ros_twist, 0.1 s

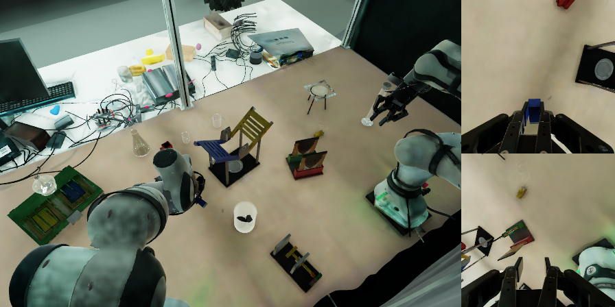R 227 -535 294, 11 40 -91, -70 -61 -36, 40. L 332 240 170, 5 -21 -98, 38 -90 22, 22. Camera -189 381 1154, 52 -29 -80, -49 -87 0

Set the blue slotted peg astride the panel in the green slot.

right_twist: {linear: {x: 0.000, y: 0.000, z: 0.000}, angular: {x: 0.00, y: 0.00, z: 0.00}}
right_gripper: {position: 0.040}
left_twist: {linear: {x: 0.003, y: -0.106, z: 0.030}, angular: {x: 0.01, y: -0.16, z: -0.10}}
left_gripper: {position: 0.000}
